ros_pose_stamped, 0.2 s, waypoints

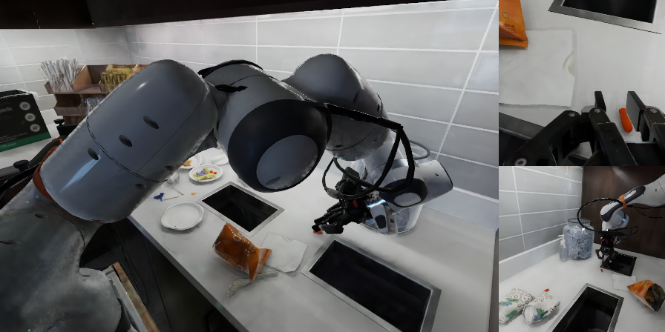R 579 -94 48, -29 67 -69, 93 36 -4, 28. Camera 43 -365 569, 60 64 -48, 72 -69 -2
pose: {position: {x: 0.5793, y: -0.0940, z: 0.0475}, orientation: {x: -0.529, y: -0.751, z: -0.207, w: 0.336}}
gripper: {position: 0.0280}

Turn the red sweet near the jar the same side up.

pose: {position: {x: 0.5971, y: -0.0960, z: 0.0336}, orientation: {x: -0.499, y: -0.715, z: -0.280, w: 0.402}}
gripper: {position: 0.0283}
